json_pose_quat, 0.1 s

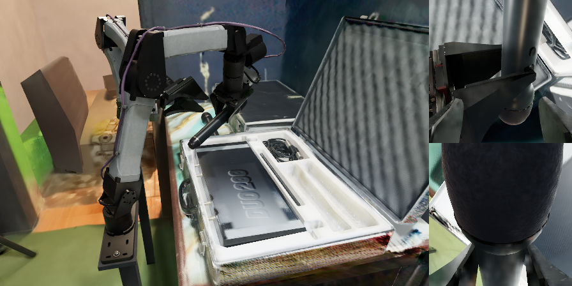R 316 -49 187, 8 40 -91, 64 -72 -26, 36. L 247 -36 224, 62 -61 -49, -10 56 -82, 58. Camera 123 -841 529, 18 86 -47, 98 -20 0
{"right": {"position": [0.316, -0.049, 0.187], "rotation": [0.180, -0.921, -0.328, -0.110], "gripper": 0.036}, "left": {"position": [0.247, -0.036, 0.224], "rotation": [0.272, -0.197, 0.841, -0.424], "gripper": 0.058}}

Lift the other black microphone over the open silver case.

{"right": {"position": [0.330, -0.081, 0.186], "rotation": [0.177, -0.913, -0.352, -0.102], "gripper": 0.018}, "left": {"position": [0.239, 0.001, 0.202], "rotation": [0.244, -0.245, 0.862, -0.371]}}
